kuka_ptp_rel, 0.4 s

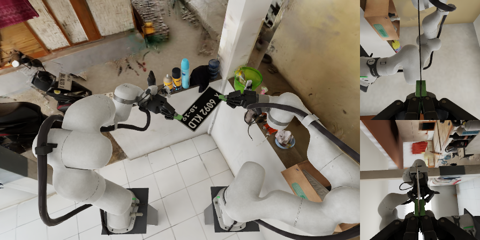R joints 59 -68 -77 -147 32 128 -13, 435 -243 391, 20 98 0, 0 0 -100, 4. L joints -24 0 14 -133 -75 74 47, 326 -29 385, -53 -85 0, -1 1 100, 4. Camera -138 -30 1186, 49 0 -87, -2 -100 -1

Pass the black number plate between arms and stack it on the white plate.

R: PTP_REL {A1 0.08, A2 0.00, A3 -0.06, A4 0.05, A5 -0.04, A6 -0.24, A7 0.07}
R: GRIP(43.8)
L: PTP_REL {A1 -0.12, A2 -0.02, A3 -0.04, A4 -0.08, A5 -0.01, A6 0.14, A7 0.22}
L: GRIP(0.3)
